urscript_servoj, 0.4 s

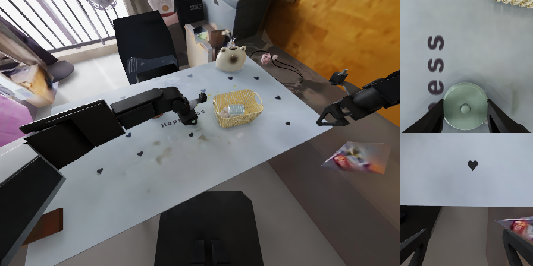R joints -70 80 88 -108 -82 -4 65, 466 -400 154, 15 7 -99, 42 -91 0, 81. L joints 51 -28 -73 82 54 -15 -61, 569 68 18, 14 -31 -94, -91 -41 0, 45. Torso joints 100. Base. Camera 217 24 502, 50 2 -87, -1 -100 -2
servoj([-1.2269, 1.3976, 1.5348, -1.8885, -1.4371, -0.0767, 1.1329]) # right
rq_move(47) # right
servoj([0.8824, -0.4934, -1.2784, 1.4290, 0.9454, -0.2554, -1.0703]) # left
rq_move(140) # left
set_torso([0.100])
set_base([0.000, 0.000, 0.0000])

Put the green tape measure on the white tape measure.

rq_move(46) # right
servoj([0.8903, -0.5041, -1.2782, 1.4338, 0.9648, -0.2610, -1.0985]) # left
rq_move(188) # left
set_base([0.000, 0.000, 0.0002])
